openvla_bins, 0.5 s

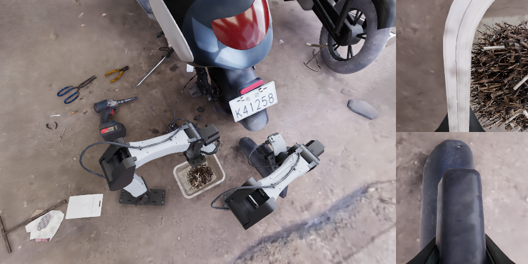R 303 100 858, -21 -5 98, 91 -37 18, 30. L -17 123 880, 1 45 89, 45 79 -41, 6. Camera 951, -1 -45 -89

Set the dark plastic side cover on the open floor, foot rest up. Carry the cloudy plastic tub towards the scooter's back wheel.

128 127 128 128 129 127 0 128 127 129 128 127 127 0
